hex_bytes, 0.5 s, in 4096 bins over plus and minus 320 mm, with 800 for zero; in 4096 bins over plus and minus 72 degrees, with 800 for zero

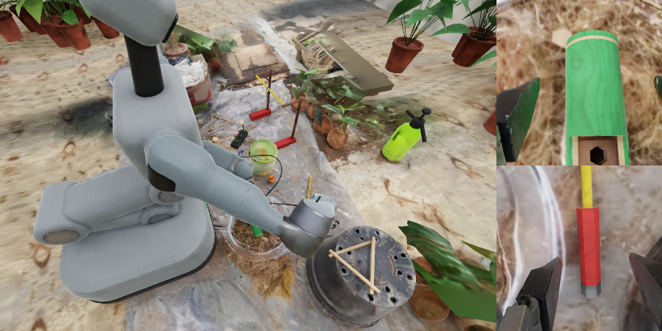R 287 1061 386, 2 100 5, 96 0 -27, 49. L 40 1074 427, 21 73 -65, -95 1 -30, 77. Camera 1149, 0 80 60, 100 0 0

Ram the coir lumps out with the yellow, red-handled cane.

7FA7FC9AB7FF7F9808B4F7D27FE94A80A7FF7EC624
